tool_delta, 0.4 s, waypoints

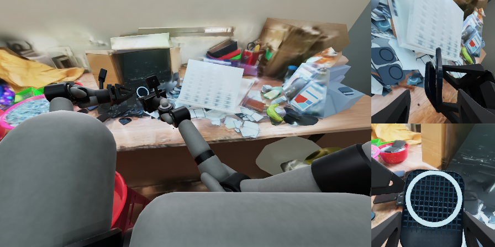R -182 375 538, -71 17 68, 70 5 71, 59. L -244 353 533, 80 23 56, 54 -70 -47, 46. Base. Camera 572, 0 72 70, 100 0 0

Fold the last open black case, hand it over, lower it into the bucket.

R500500500500500500459 L500502515500500499500 B500500500
